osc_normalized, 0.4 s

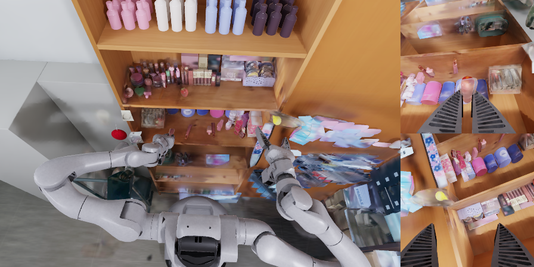R 368 -283 491, 93 -3 -36, 15 94 32, 119. L 504 179 211, 70 -9 -70, 14 99 1, 18. Camera -119 4 1270, 52 1 -85, 4 -100 2

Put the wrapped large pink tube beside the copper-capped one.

[0.000, 0.000, 0.000, 0.000, 0.000, 0.000, -0.98, 0.109, -0.017, -0.259, 0.003, 0.002, -0.029, 0.78]
